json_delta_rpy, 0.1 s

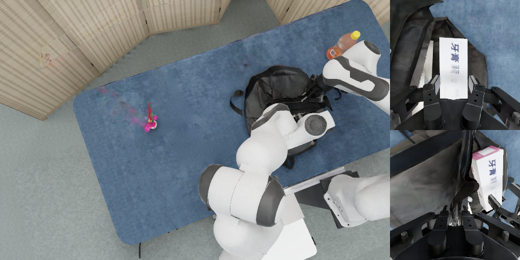R 429 -189 137, -15 45 -88, -92 27 29, 12. L 304 -140 111, 4 -25 -97, -100 -8 -2, 52. Camera 248 360 1383, 15 -5 -99, -31 -95 0

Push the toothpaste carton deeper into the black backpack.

{"right": {"grip": 0.00}, "left": {"position": {"x": -8.9, "y": -0.2, "z": 0.0}, "rotation": {"roll": 1.5, "pitch": -1.5, "yaw": -1.3}, "grip": 0.13}}
